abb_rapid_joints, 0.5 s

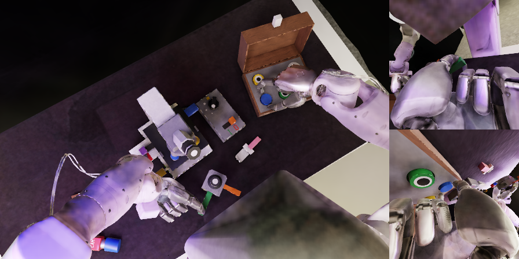R joints -15 -59 93 101 -119 13 13, 368 -306 39, 8 43 -90, -99 15 -1, 41, tips -59 -69 199, -53 -116 198, -28 -76 100, -9 -79 93, 10 -87 83. L joints 105 -15 -59 91 7 40 -18, 195 49 85, -94 -33 -5, 1 15 -99, 20, tips -47 82 195, -47 111 195, -23 75 103, -3 77 97, 16 85 87. Camera 247 38 952, 17 -11 -98, -54 -84 0
T_ROB_R: MoveAbsJ [-15.1,-59.1,92.7,100.9,-119.1,12.6,12.9], vmax, fine, tool0;
T_ROB_R: g_MoveTo 41.5;
T_ROB_R: Set_thumb [-58.7,-68.7,199.1];
T_ROB_R: Set_index [-53.4,-116.4,198.2];
T_ROB_R: Set_middle [-27.6,-76.5,99.7];
T_ROB_R: Set_ring [-8.8,-79.1,93.2];
T_ROB_R: Set_little [9.5,-86.8,82.7];
T_ROB_L: MoveAbsJ [104.6,-15.5,-58.8,91.5,7.1,40.1,-18.4], vmax, fine, tool0;
T_ROB_L: g_MoveTo 20.0;
T_ROB_L: Set_thumb [-46.8,81.7,194.7];
T_ROB_L: Set_index [-47.0,110.6,195.3];
T_ROB_L: Set_middle [-22.6,75.3,102.8];
T_ROB_L: Set_ring [-2.9,77.2,96.9];
T_ROB_L: Set_little [15.7,84.6,87.1];

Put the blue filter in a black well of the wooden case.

T_ROB_R: MoveAbsJ [-18.2,-60.7,96.9,102.5,-117.2,13.8,13.3], vmax, fine, tool0;
T_ROB_R: g_MoveTo 44.4;
T_ROB_R: Set_thumb [-58.8,-68.4,199.1];
T_ROB_R: Set_index [-53.6,-116.6,198.3];
T_ROB_L: g_MoveTo 4.9;
T_ROB_L: Set_thumb [-47.0,81.3,194.9];
